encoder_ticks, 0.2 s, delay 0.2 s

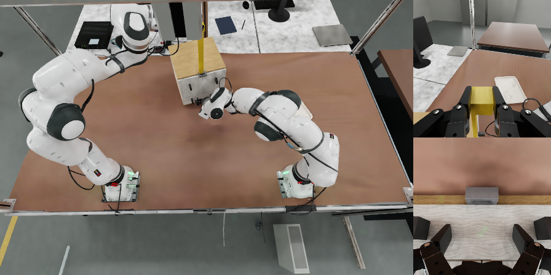R joints 71 44 -28 -99 -94 167 -49, 540 24 68, 76 22 -62, -28 96 0, 88. L joints -46 -3 9 -101 -69 142 78, 530 26 613, 26 -90 -34, -96 -28 0, 30. Camera -274 -8 1192, 41 1 -91, -1 -100 -2
2851,2550,1732,925,982,3951,1485,88,1522,2016,2155,897,1268,3661,2933,30

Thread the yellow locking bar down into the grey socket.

2851,2550,1731,925,982,3951,1485,88,1522,2023,2156,903,1269,3660,2932,0
